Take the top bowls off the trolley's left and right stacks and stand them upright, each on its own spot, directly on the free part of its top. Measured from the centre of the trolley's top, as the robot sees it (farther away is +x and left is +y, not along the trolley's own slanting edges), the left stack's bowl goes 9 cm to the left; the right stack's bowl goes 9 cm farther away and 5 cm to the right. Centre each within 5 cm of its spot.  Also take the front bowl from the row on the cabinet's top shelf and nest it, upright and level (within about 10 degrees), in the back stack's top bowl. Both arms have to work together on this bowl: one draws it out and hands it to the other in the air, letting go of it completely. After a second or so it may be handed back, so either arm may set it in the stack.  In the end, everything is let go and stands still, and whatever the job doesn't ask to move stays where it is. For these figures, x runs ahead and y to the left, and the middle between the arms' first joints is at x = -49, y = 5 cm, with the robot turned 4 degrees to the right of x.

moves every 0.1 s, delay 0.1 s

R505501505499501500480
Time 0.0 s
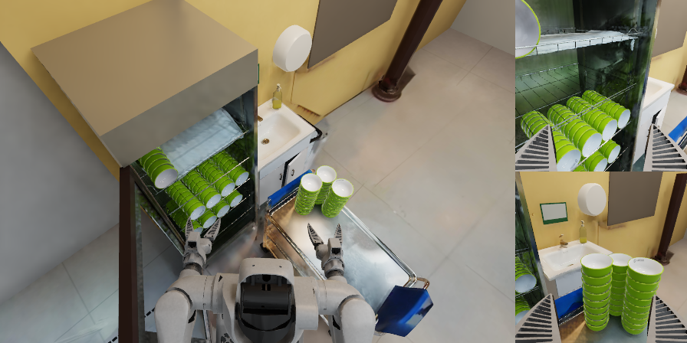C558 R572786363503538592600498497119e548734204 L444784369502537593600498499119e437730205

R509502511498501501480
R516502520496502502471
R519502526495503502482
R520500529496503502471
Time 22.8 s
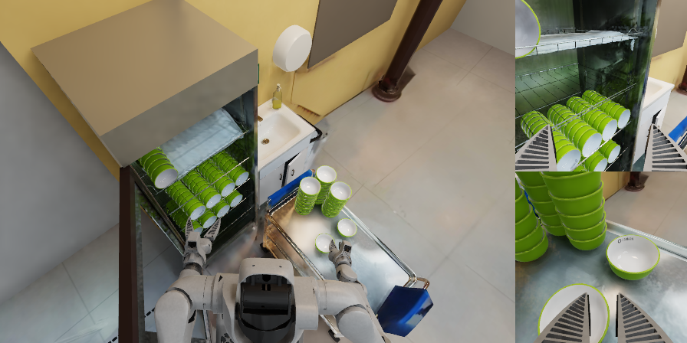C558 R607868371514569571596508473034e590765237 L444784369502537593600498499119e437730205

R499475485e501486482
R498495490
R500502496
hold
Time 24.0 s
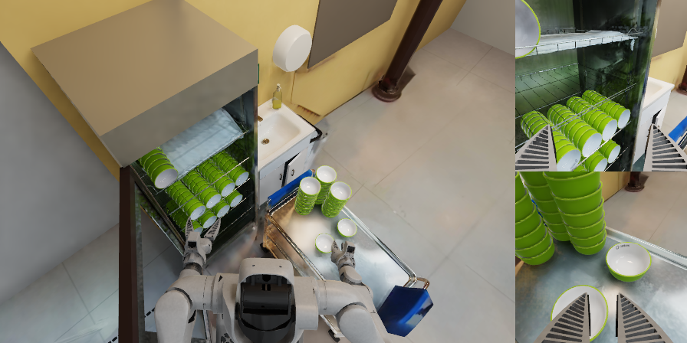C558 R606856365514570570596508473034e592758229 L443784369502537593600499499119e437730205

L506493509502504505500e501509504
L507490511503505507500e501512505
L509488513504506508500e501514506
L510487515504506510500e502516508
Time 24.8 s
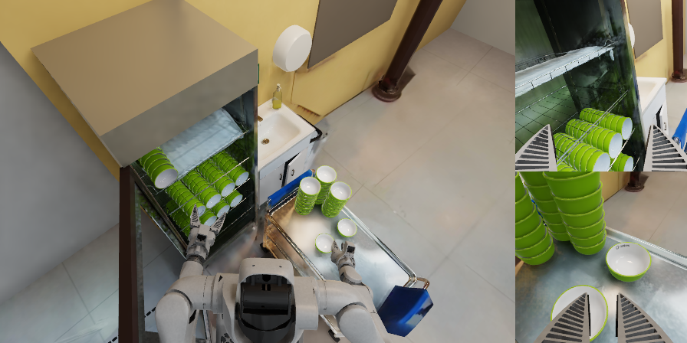C558 R606856365514570570596508473034e592758229 L450777378508530595595525484119e438740210

L509485518504507516500e503523515
L507486518504507517500e503524517
L505486519504506518500e503524518
L503487519503505519500e503525521
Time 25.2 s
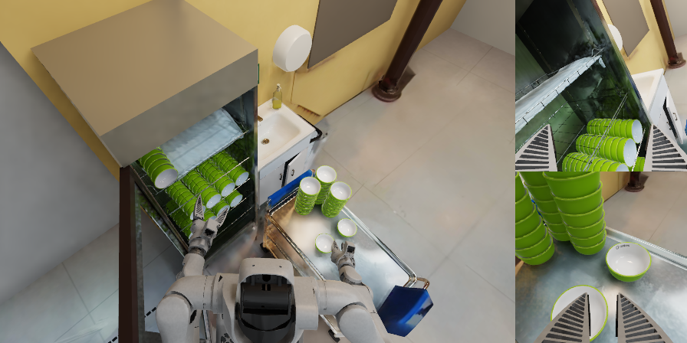C558 R606856365514570570596508473034e592758229 L453772384511527596585548477119e439749216

L499487519502504519500e503525522
L495487519501503519500e503525524
L491486518501501519500e503524525
L486485517501499519500e503522525
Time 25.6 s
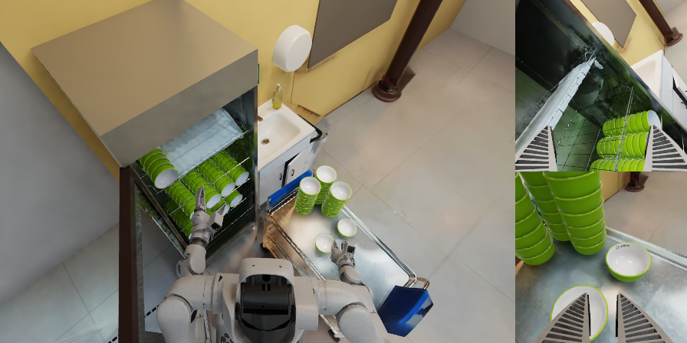C558 R606856365514570570596508473034e592758229 L453769391508528596566570474119e440759224

L482484516501498519500e503521525
L479483514500497519500e503520526
L477482513499496518500e503519527
L475480511500494517500e503518528
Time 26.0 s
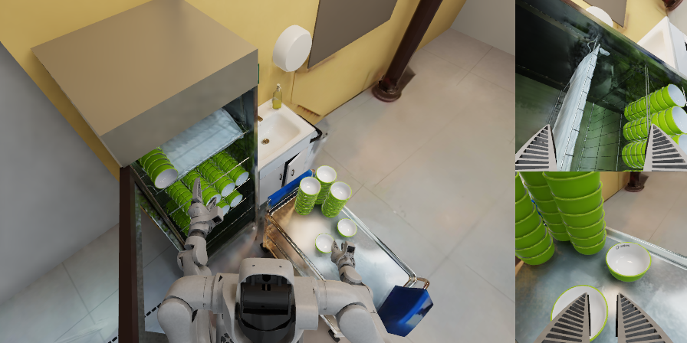C558 R606856365514570570596508473034e592758229 L444764397496529596545586476119e442767234

L473477509500493515500e503516527
L471479506499492514500e503515527
L469477504500491513500e503513526
L469477501500491512500e503511524
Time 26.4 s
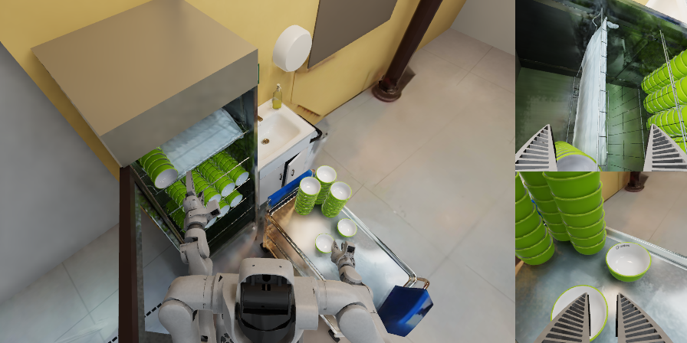C558 R606856365514570570596508473034e592758229 L434758400482528595528593478119e443772243

L471478498499491510500e503510523
L473478497499491509500e503509523
L476477496500492508500e502508521
L478479495501492507500e502506518
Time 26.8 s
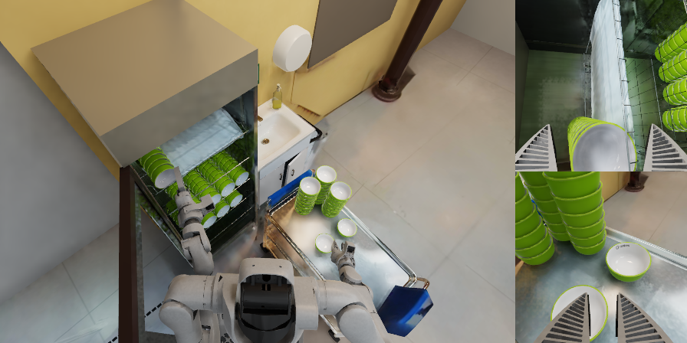C558 R606856365514570570596508473034e592758229 L419748399464524590515597480119e444776253

L481481494501493506500e502505516
L484486494500494504500e502504514
L487489495500495503500e502504513
L491490496500496502500e501503510
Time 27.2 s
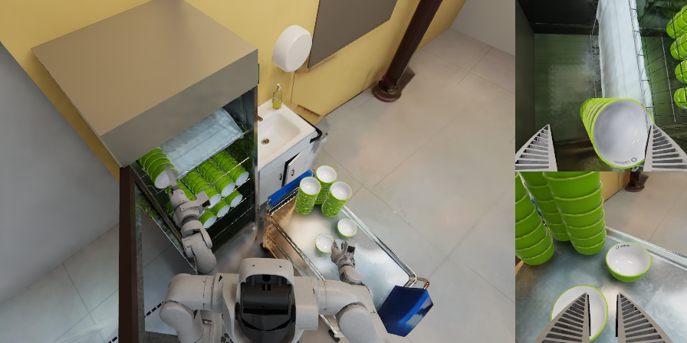C558 R606856365514570570596508473034e592758229 L411742396454520586509598482119e445778258

L496494498e501502507
L499496500e501501503
hold
hold
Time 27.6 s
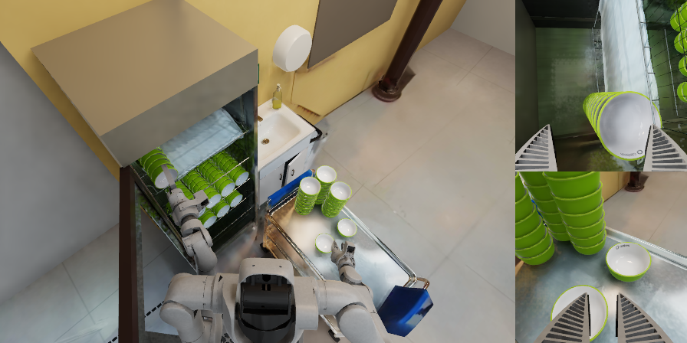C558 R606856365514570570596508473034e592758229 L410740396451520585508598482119e445779261

hold
hold
L493502508500499500471
L487504516500499500471
L486506523500501500460
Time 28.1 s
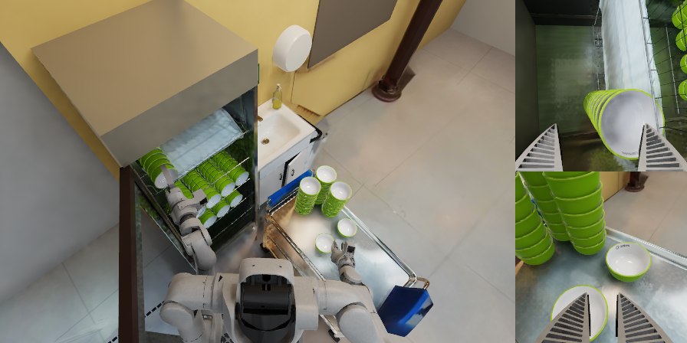C558 R606856365514570570596508473034e592758229 L407740397450520584508598482095e445779263

L484506524500501500463
L486504521500501500460
L488502519500500500478
L494500511500500501460
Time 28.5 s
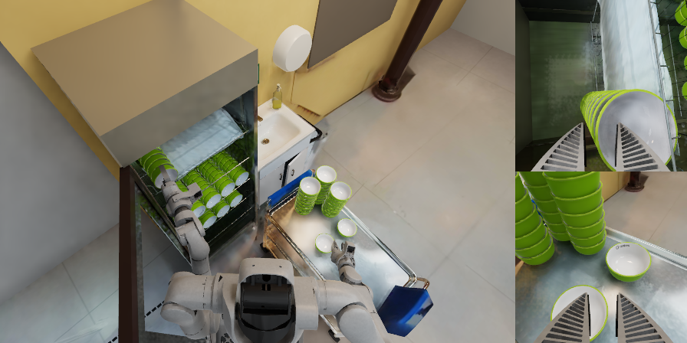C558 R606856365514570570596508473034e592758229 L402743405451520585509598481039e443780269

L500500505500501500469
L501501502500501500489
L501501501500500500493
L501500501500500500494
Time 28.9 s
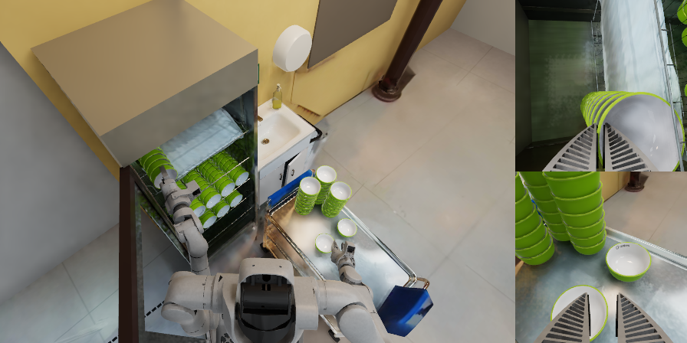C558 R606856365514570570596508473034e592758229 L400743407451520585509598482006e442780271

L501500501500500500494
L504498497505500505494
L508497493511500510494
L507503487511500512494
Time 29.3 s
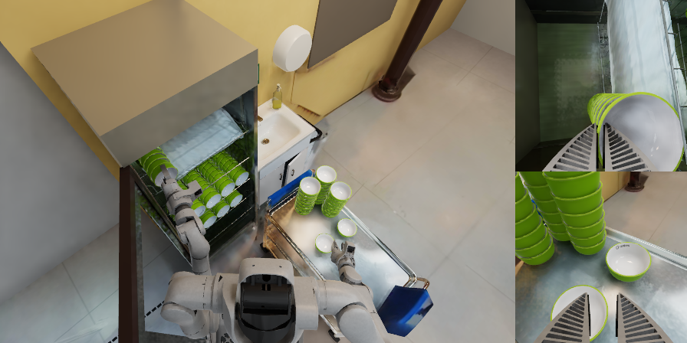C558 R606856365514570570596508473034e592758229 L402740408450512586504599488006e442780267

L506506486510499512494
L507504488510499511494
L506504489509499510494
L505500491506499507494
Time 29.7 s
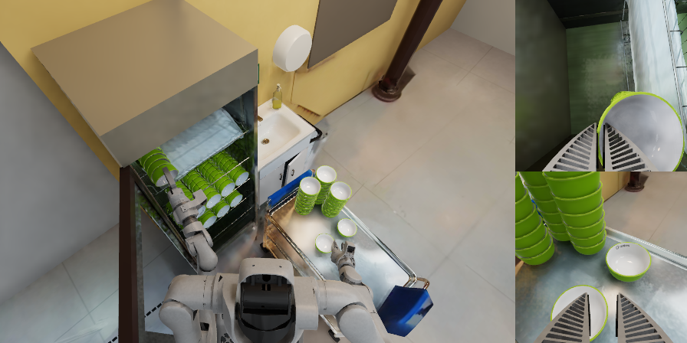C558 R606856365514570570596508473034e592758229 L405738404450489586488599506006e442776251

L505496493503500504494
L505489493500500501494
L505484492
L507481491497500497494
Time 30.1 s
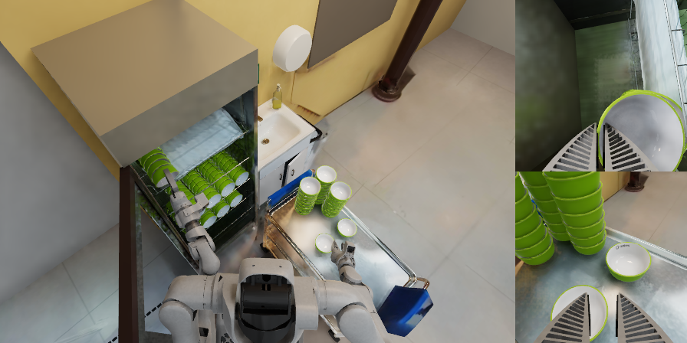C558 R606856365514570570596508473034e592758229 L407736401450484585483598509006e441774248

L509481490495500495494
L505486493498500497494
L501492498
L500498500
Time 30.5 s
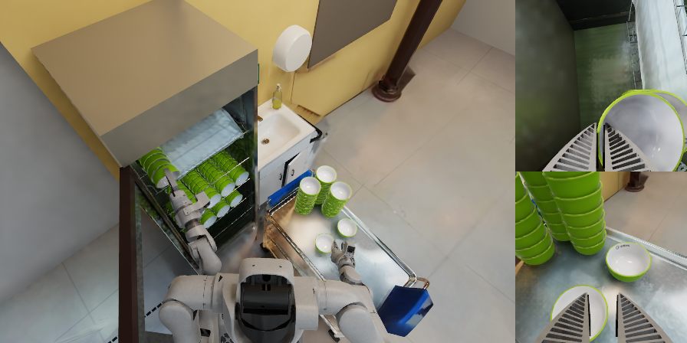C558 R606856365514570570596508473034e592758229 L409731398450490586487599505006e444775248

hold
hold
R495494502503500499500 L506501501500501498494
R489489505505499498500 L512504503499503497494
R479482508509498497500 L520509505499505495494
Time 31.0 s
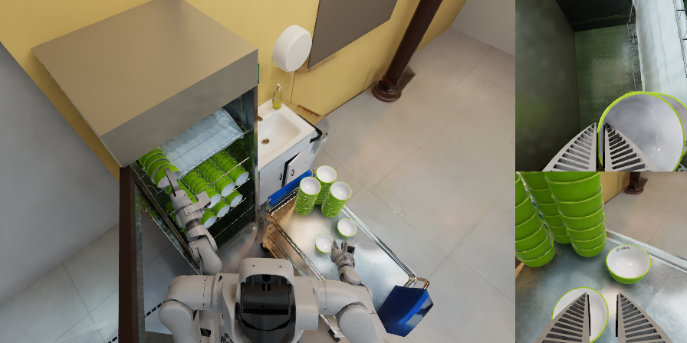C558 R606855366515569571596507473034e592758229 L410731398450490586488599505006e444775248

R475477510511497496500 L527512507499507493494
R473475510512497496500 L530514507498508492494e497499498
R474475511512498496500 L530514507498508492494e496499498
R473475511512498496500 L529514507499508493494
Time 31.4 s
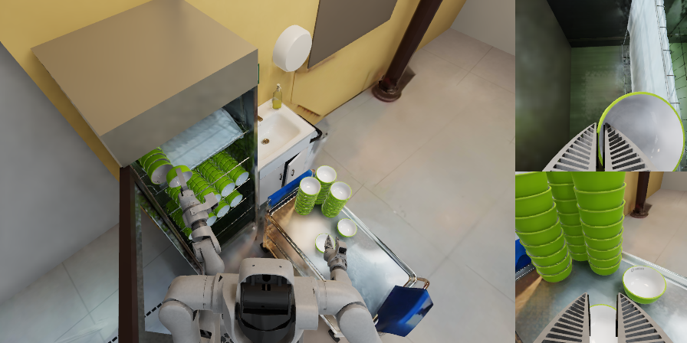C558 R596846370515556581597505478034e587758225 L422736401459496591499600503006e445774248

R474475512512497496500 L528514506499507493494
R475474513512497496500 L529513506498507493494
R475474512512498496500 L529514507498508492494
R474474512513498496500 L530514507498508492494
